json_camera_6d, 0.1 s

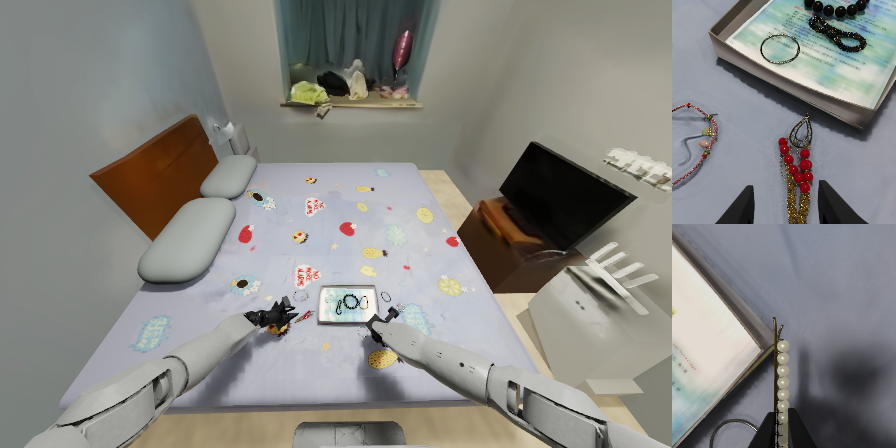R 190 462 913, 14 39 91, 69 62 -37, 7. L -190 401 935, 69 11 72, 53 60 -60, 31. Base. Camera 1042, 0 -71 -70
{"right": {"position": [0.190, 0.462, 0.913], "rotation": [0.711, -0.680, 0.180, 0.690, 0.623, -0.369], "gripper": 0.007}, "left": {"position": [-0.190, 0.401, 0.935], "rotation": [0.494, -0.794, -0.353, 0.533, 0.598, -0.599], "gripper": 0.031}, "base": [0.000, 0.000, 0.000]}

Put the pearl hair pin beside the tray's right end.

{"right": {"position": [0.194, 0.454, 0.901], "rotation": [0.717, -0.684, 0.137, 0.684, 0.651, -0.330], "gripper": 0.002}, "left": {"position": [-0.190, 0.401, 0.935], "rotation": [0.495, -0.794, -0.353, 0.533, 0.598, -0.599], "gripper": 0.033}, "base": [0.000, 0.000, 0.001]}
